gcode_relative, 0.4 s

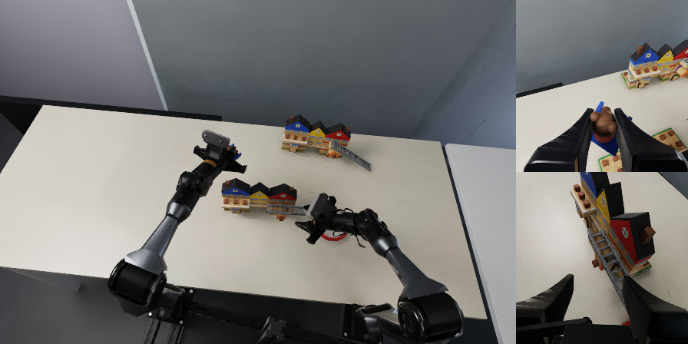R 265 -86 174, 32 69 -65, 90 -43 0, 56. L 413 169 287, 85 -24 -47, -30 -95 -4, 22. Camera -120 43 1056, 51 3 -86, 10 -99 3

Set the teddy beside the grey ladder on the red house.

T1 G91 G1 X0.0 Y0.0 Z0.0 A0.0 B0.0 C0.0 S56.1
T2 G91 G1 X-32.9 Y-32.2 Z6.5 A0.3 B-1.8 C-8.1 S15.3
